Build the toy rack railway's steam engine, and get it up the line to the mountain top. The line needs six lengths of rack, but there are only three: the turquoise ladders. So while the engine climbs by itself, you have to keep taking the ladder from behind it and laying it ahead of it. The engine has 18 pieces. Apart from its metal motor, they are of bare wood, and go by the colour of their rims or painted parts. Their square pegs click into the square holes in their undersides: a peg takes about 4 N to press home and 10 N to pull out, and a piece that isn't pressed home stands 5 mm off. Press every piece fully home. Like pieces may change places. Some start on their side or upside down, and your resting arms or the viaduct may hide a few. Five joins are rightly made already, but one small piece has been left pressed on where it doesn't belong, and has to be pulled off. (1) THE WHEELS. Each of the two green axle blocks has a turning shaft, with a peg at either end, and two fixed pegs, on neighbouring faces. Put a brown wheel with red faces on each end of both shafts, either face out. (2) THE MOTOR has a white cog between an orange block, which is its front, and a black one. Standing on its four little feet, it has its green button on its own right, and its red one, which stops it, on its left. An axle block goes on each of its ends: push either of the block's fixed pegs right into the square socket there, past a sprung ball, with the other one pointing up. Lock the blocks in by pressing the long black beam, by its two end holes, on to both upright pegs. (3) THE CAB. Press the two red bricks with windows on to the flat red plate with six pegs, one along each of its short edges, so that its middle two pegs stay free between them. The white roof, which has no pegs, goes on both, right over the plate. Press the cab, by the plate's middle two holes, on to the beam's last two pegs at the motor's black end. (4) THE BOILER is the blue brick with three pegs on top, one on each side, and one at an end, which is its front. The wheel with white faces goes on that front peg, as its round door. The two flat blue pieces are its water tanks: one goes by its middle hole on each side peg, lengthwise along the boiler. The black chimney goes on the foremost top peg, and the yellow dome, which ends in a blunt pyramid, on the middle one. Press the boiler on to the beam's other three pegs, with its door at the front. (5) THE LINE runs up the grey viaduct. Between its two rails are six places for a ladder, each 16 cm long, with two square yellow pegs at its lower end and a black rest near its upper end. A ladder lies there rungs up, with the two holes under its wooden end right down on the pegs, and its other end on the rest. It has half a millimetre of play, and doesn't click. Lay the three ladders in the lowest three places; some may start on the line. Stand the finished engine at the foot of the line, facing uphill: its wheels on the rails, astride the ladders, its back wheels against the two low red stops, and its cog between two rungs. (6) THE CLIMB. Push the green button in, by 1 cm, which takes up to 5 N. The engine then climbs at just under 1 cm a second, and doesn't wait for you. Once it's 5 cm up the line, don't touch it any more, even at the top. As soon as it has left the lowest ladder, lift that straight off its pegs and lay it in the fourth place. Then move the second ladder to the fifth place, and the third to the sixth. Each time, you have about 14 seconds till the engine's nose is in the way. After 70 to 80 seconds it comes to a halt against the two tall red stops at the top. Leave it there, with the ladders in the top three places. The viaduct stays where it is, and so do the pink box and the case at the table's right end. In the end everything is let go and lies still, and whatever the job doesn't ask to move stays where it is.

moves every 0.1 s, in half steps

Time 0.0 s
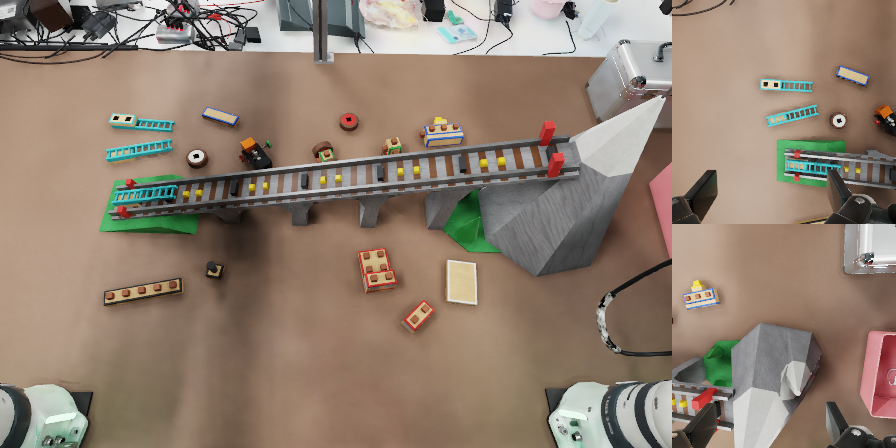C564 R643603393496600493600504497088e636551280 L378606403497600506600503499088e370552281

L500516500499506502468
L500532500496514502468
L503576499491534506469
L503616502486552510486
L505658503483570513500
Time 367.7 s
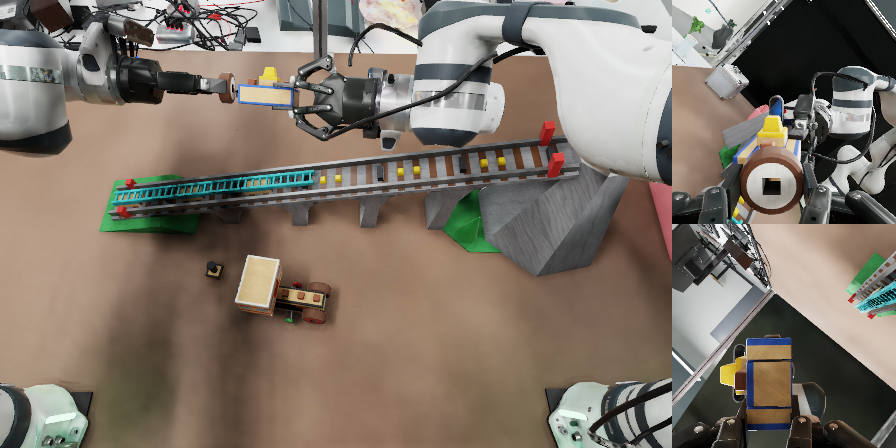C564 R480631375403516520496567426032e599559279 L461632381600505498503427432052e365557291

R503490499 L519506493
R502490497 L517506496
R502490497 L514506497
R500492496 L511506497
R500494496 L511508497
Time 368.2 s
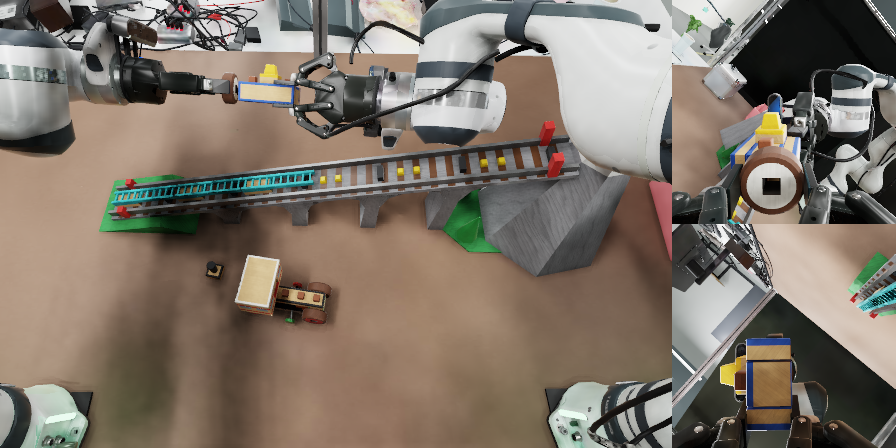C564 R480630375403516520495567426032e599559278 L462632381600505498502427432052e365557291

R500498496 L511508497
R500500496 L511508497
R500502496 L509508496
R498502496 L508504498
R498500496 L505502496
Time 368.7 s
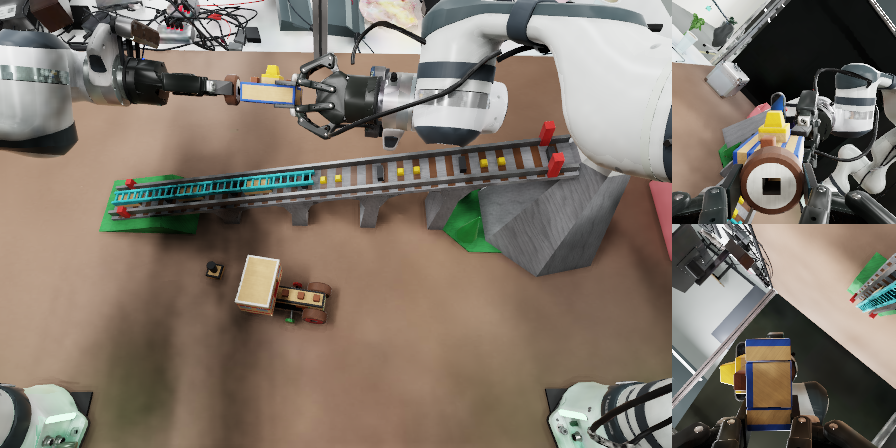C564 R481630375403516520495567426032e599559278 L463633381600506498503426433052e365557291

R495498497 L505500496
R495498497 L502498497
R495500497 L500498496
R495502497 L500498496
R495502497 L500498496
R495502497 L500498496
R497502498 L500498496
R497502498 L502496497
R496502500 L501496498
L501496498
L501496498
L501496498
L501496498
L501496498
L501496498
L501496498
L501496498
L491498499
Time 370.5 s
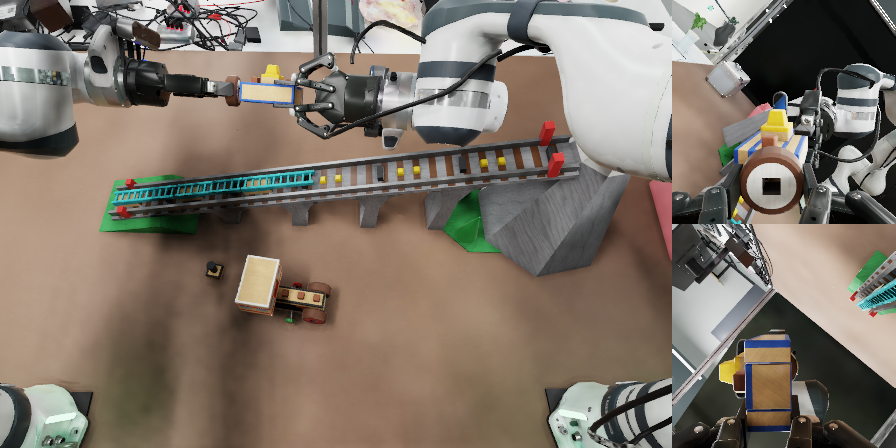C564 R480629374403515520495567426032e600559278 L463633381600506499504425434052e365557291

L479500499
L471502501499502497490
R499504502 L463504503500506493490
R502506504 L468514511499514486490
R506510506 L472524518499522478490
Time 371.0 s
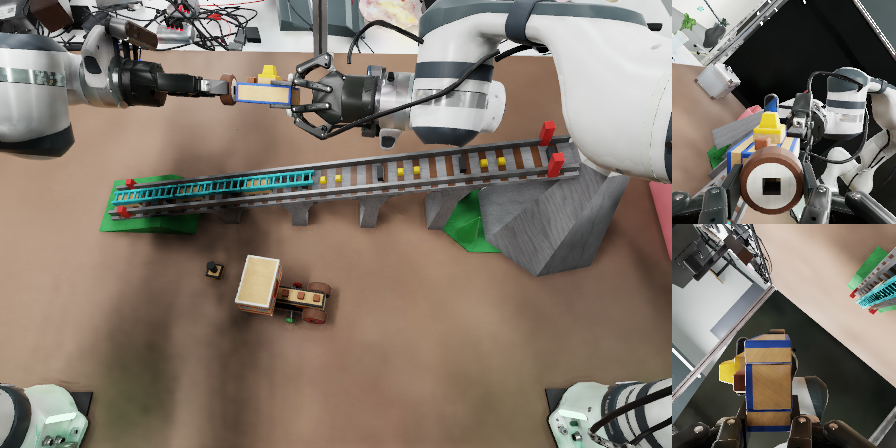C564 R479629373403515519496567426032e599559278 L462631379600500495497424435052e364558293

R507508507 L476536527501522479490
R507502507 L477542537503520480490
R507498507 L478542536503512488490
R507494507 L479538530506508494490
R507494507 L480534521506504501490
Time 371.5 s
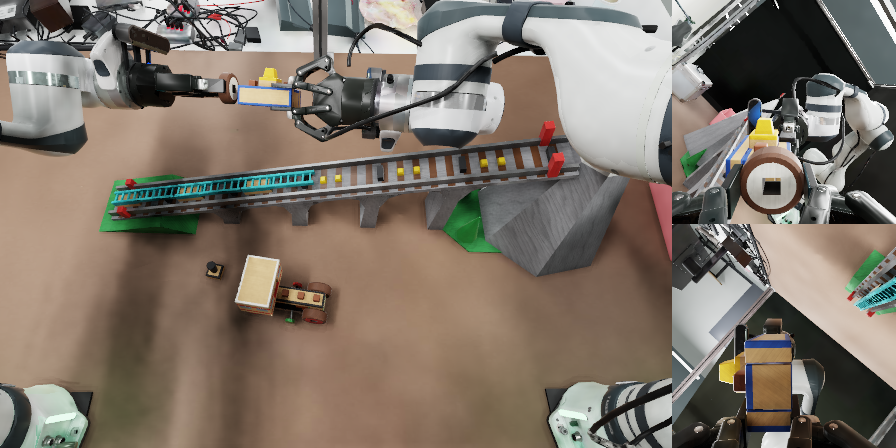C564 R479630374403516519496567426032e599559278 L461633382598487487482424437052e358567303

R506494506 L482530515507504504490
R505496503 L482528510507502507490
R504496500 L480528509507502507490
L482526510506502506490
L488520509
